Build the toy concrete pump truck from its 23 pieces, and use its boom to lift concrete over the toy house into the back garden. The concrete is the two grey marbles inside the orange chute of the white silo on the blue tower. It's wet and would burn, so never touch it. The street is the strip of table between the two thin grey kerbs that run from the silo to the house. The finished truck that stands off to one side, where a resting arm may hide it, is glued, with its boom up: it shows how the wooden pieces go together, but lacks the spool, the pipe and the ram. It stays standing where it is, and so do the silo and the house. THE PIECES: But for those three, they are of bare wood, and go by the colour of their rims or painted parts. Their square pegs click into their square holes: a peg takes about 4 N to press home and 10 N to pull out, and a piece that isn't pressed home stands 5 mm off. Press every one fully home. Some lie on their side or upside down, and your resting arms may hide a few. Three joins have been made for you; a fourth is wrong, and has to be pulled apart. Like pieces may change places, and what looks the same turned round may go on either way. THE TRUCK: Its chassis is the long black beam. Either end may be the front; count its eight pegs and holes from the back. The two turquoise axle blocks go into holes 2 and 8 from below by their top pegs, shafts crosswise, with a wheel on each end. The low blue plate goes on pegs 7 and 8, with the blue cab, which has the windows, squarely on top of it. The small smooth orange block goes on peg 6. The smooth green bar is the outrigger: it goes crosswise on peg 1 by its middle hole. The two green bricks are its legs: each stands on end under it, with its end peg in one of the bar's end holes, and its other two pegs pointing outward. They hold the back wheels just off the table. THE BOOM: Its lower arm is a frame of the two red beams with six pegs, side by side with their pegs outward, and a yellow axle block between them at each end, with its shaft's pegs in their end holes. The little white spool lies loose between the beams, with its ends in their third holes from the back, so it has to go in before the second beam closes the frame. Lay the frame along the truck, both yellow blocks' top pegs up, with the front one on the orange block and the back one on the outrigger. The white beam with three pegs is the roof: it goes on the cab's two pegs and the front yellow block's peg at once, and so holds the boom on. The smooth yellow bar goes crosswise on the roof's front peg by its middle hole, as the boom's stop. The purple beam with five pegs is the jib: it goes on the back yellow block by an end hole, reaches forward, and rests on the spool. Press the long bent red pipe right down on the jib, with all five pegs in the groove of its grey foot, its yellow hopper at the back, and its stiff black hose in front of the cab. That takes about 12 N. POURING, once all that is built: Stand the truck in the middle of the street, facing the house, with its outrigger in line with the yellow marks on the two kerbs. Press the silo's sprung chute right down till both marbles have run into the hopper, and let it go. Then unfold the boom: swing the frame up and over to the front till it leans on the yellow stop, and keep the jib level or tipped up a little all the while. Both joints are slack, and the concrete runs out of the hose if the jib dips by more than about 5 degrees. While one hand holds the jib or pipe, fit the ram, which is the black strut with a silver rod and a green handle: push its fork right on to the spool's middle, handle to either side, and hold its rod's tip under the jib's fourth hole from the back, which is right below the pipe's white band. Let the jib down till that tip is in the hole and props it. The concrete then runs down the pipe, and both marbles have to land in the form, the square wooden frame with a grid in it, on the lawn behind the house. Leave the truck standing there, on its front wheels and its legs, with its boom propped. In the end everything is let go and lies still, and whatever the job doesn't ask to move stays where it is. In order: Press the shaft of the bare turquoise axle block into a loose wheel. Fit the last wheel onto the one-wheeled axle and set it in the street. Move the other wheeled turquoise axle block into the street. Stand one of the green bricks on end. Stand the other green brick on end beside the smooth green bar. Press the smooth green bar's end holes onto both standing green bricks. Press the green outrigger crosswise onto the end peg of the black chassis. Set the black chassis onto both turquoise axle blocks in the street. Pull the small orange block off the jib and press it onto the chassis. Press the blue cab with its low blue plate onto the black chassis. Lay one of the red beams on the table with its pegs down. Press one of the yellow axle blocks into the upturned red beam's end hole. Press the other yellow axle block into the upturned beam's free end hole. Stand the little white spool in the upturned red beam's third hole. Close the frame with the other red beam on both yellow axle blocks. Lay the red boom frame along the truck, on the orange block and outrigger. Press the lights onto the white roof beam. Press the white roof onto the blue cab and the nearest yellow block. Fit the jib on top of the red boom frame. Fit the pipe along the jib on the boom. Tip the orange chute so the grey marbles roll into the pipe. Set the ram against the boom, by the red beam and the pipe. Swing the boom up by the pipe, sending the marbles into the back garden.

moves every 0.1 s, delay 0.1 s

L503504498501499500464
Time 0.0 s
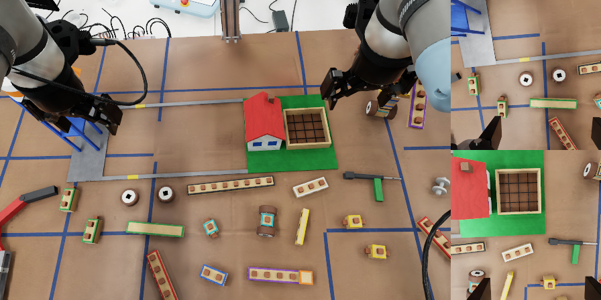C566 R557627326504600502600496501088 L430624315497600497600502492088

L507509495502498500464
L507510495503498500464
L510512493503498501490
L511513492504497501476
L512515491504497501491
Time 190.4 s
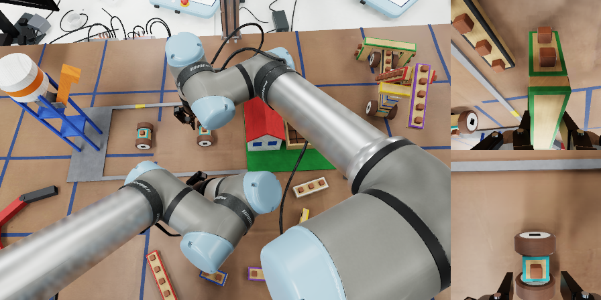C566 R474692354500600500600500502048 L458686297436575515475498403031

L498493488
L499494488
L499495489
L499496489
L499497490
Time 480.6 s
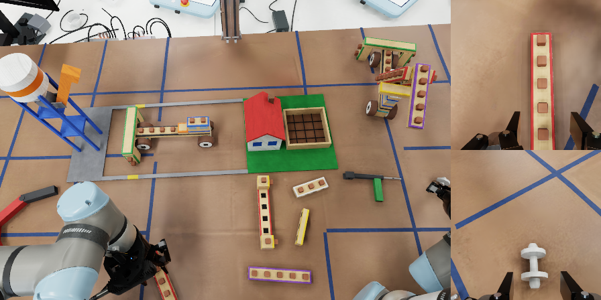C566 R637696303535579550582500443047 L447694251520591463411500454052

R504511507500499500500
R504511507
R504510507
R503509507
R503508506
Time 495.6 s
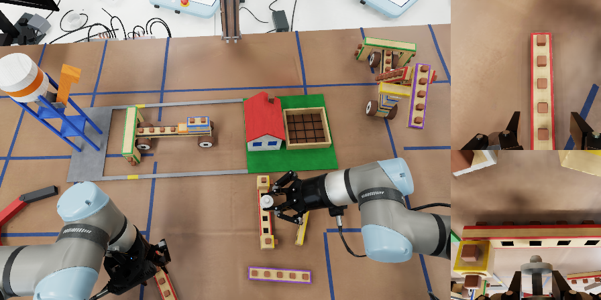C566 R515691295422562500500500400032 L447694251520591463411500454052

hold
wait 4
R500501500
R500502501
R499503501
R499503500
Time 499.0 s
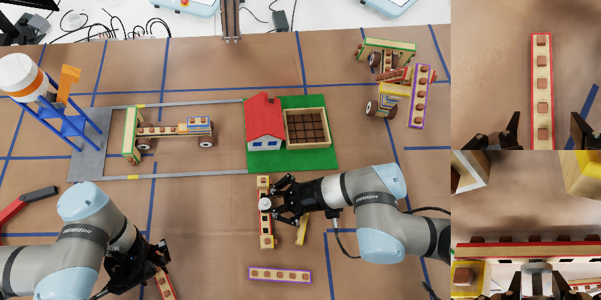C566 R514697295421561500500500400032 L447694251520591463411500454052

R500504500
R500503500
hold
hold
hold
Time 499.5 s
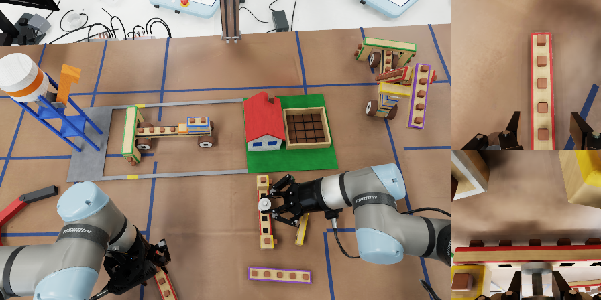C566 R514698295421561500500500400032 L447694251520591463411500454052

hold
hold
R500500500500500500516
R500500500500500500516
R500500500500500500516
R500500500500500500516
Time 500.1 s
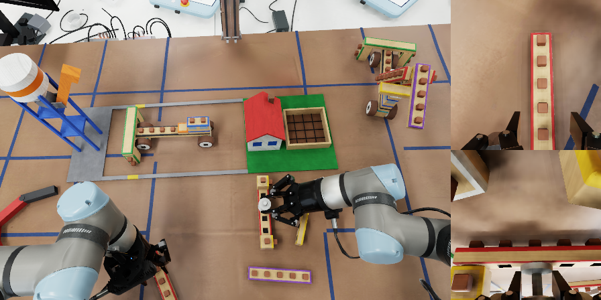C566 R514698295421561500500500400033 L447694251520591463411500454052

R500500500500500500514
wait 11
R504497501 L501502499
R507494501 L501505498
R511491501 L502508496
R514489502 L503511495
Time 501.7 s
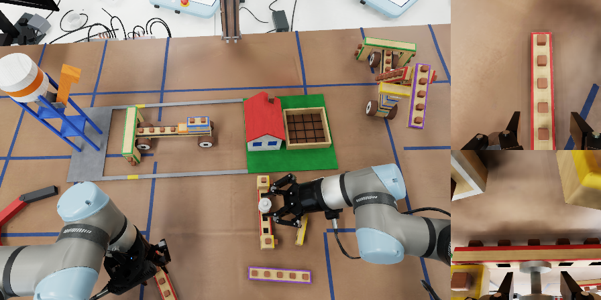C566 R515697294421561500500499400048 L447695251520591463411500454052

R515488502 L503511495
R515489502 L503511495
R514489501 L503511495
R512492501 L502508496
R510493501 L502509496
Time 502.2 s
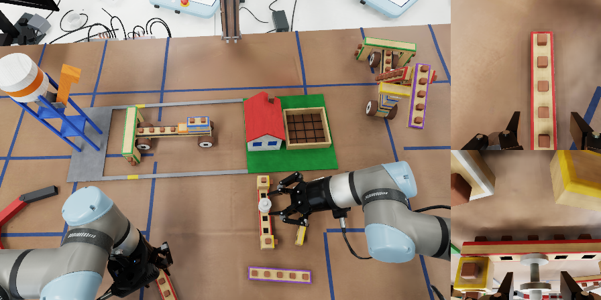C566 R519694294421561500500499400048 L448698250520591463411500454052

R508494502 L502509496
R507495502 L502509495
R506495502 L502509495
R506496502 L502509496
R506496501 L502508496
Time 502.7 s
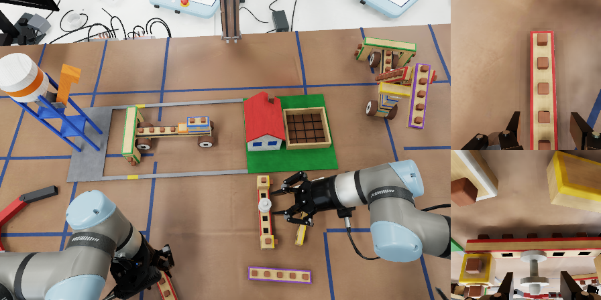C566 R521693294421561500500499400048 L448700249520591463411500454052

R505496501 L502507497
R504497501 L502506497
R503498501 L502506497
R502499502 L502506497
R501499502 L502505497
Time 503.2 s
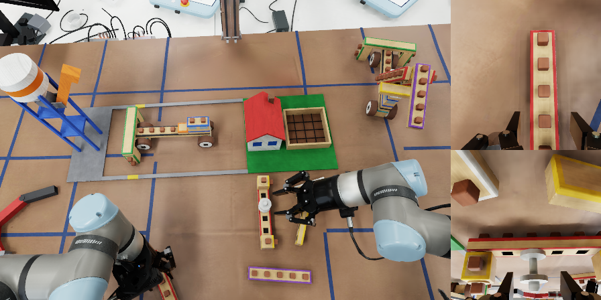C566 R522692294421561500500499400047 L449702248520591463411500454052

R501499502 L502505497
L501504498
L501504498
L501504498
L501504498
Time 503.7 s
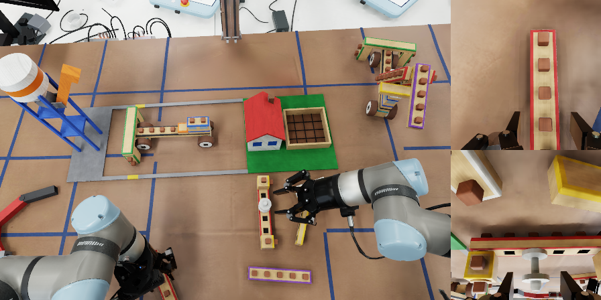C566 R522692295421561500500500400047 L449704247520591463411500454052

L501504498
L501504498
L501504497
L502504497
L502504497
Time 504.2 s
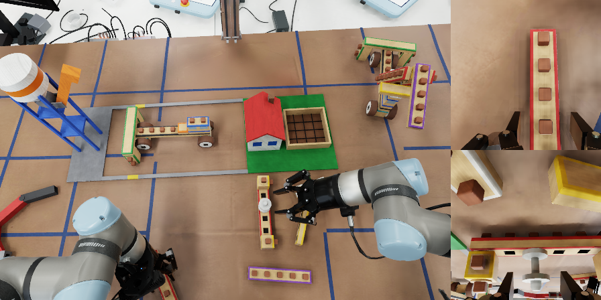C566 R522691295421561500500500400047 L449705247520591463411500454052

L501503498
L501502499
hold
hold
L501501499499500500460
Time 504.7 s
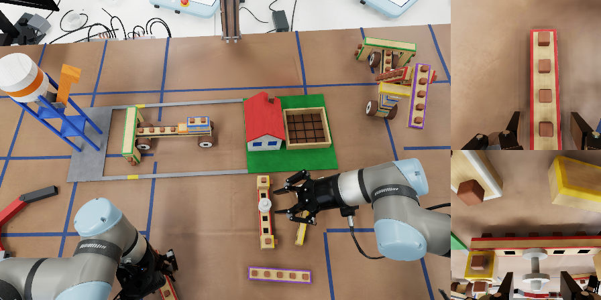C566 R522691295421561500500500400047 L449705247520591463411500454052

L500501499499500500460
L500501499499500500460
hold
L500500500500500500461
L500499501500500501469
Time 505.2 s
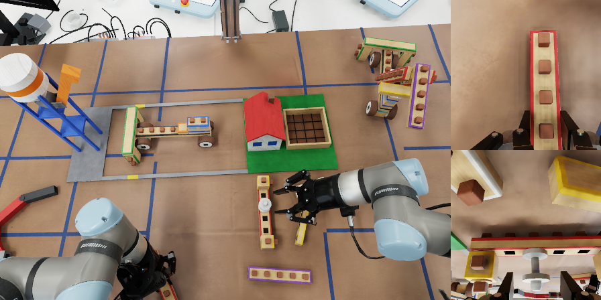C566 R522691295421561500500500400047 L449706246520591462411500454031

L500499501500500501469
L500499501500500500469
hold
hold
hold
hold
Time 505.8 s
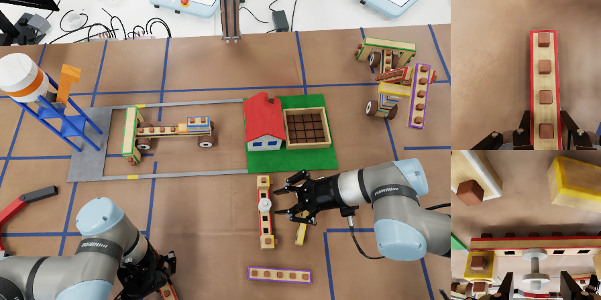C566 R522692295421561500500500400047 L449706246519590462411500454031

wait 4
R505498499 L500495500
R510496499 L500490499
R516494499 L502487501
R520493499 L503485503
R523492500 L505485504500501501490
R524491500 L506485505
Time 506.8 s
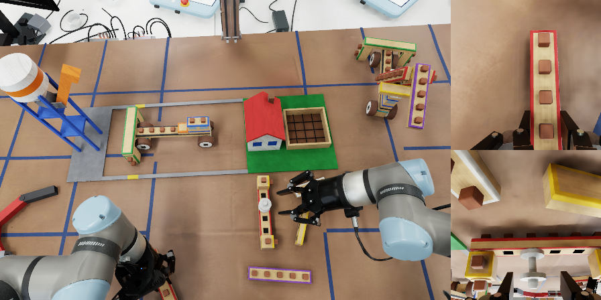C566 R525691294421561500500499400047 L450703247520591462411500454031

R524491500 L507485505500502501490
R523491500 L507486505
R523491500 L510488507500503500490
R523491500 L512490510500503500490
R523491500 L515492512500504500490
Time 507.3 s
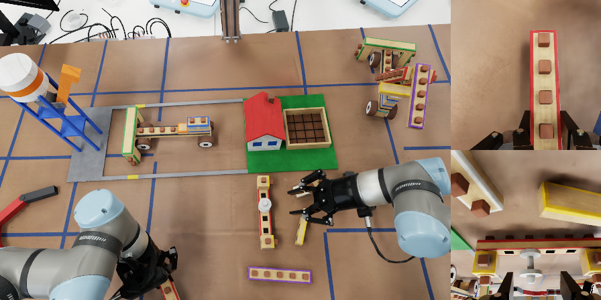C566 R532688294421561500500500400047 L452698249518591462411500455031

R524491500 L517493513500504500490
R524491500 L518494514500505500490
R524490500 L518494515500505500490
R524490500 L518494515500505500490
R519492500 L514495511500504500490
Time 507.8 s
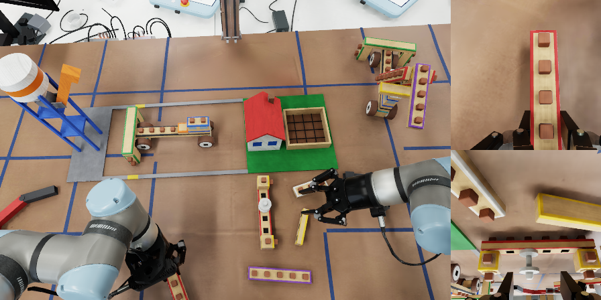C566 R538685293421561500500500400047 L457696253517591462409500459031

R519493500 L515495511500504500490
R518493500 L515496512500504500490
R519493500 L516496513500504500490
R520492500 L517496514499504500490
R521492500 L518495514499504500490
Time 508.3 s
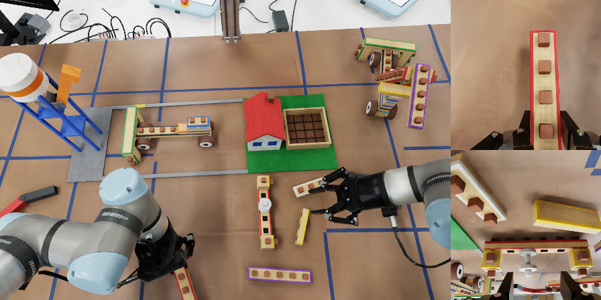C566 R544683293421561500500500400047 L461695256515591461407500463031

R522491500 L519495515499505500490
R522491500 L519495515500505501490
R522491500 L519495515500505501490
R522492500 L519495515500505501490
R522492500 L518495515500505500490
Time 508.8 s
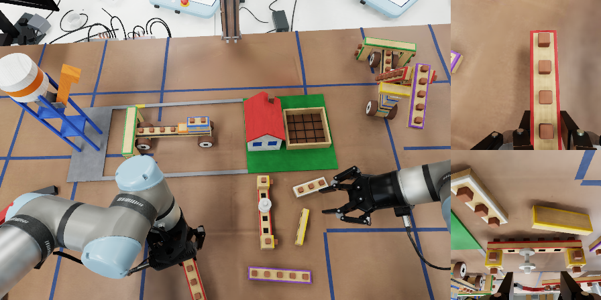C566 R550681292421561500500500400047 L467693261513591460405500468031

R522492500 L518496515500505500490
R522492500 L518496515500505500490
R522491499 L518496515500505500490
R521491499 L519495515499505500490
R521491499 L519495515499505500490
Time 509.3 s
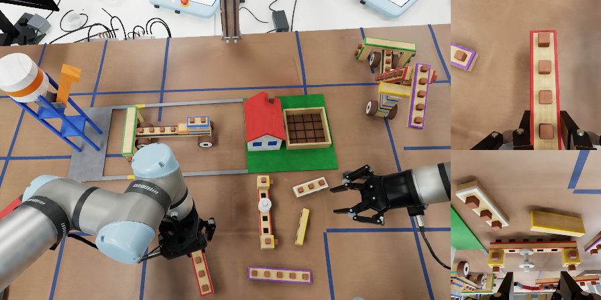C566 R556679292421561500500500400047 L472691266511591460404500472031

R521492500 L519495514499505500490
R521492500 L519496514500505500490
R520492500 L519496514500505500490
R519493500 L519496515500505500490
R519493500 L519495515500505501490
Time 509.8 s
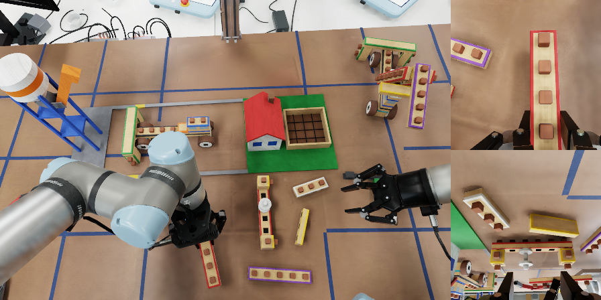C566 R562676292421561500500500400047 L478690270510591459403500477031

R519493499 L518495515500505501490
R519493499 L518495515500505501490
R518493499 L518496515500505500490
R518493500 L518496515500505500490
R515494500 L518496515500505500490
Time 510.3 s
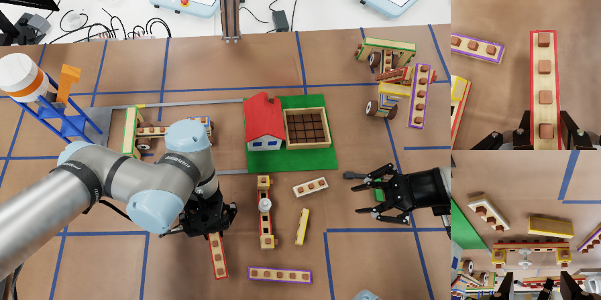C566 R567674291421561500500500400047 L484688275507591459402500482031

R513495500 L518496515499505500490
R510496500 L518496515499505501490
R508497500 L519496515499505501490
R507497500 L519496515500505501490
R507497500 L519496515500505500490
